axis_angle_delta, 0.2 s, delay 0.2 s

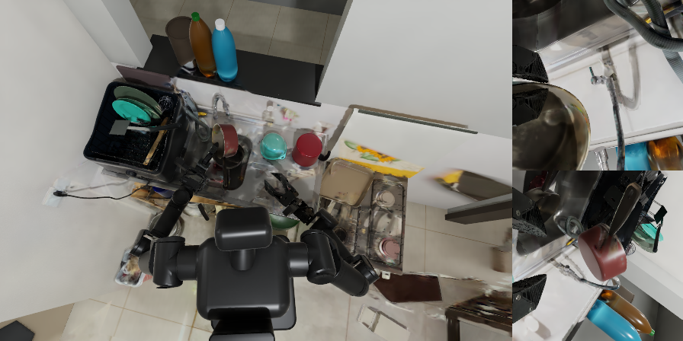R 373 -110 283, 76 65 -2, 53 -60 59, 49. L 567 149 254, 87 -47 -14, -2 -32 95, 9. Camera 20 -44 1450, 32 0 -95, -3 -100 -1

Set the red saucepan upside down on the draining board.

right position: -2.5 1.6 3.7; rotation: -0.61 -0.80 0.00 8.7; gripper: 5.0
left position: -0.7 -0.5 1.8; rotation: -0.96 -0.24 0.11 17.6; gripper: 0.0
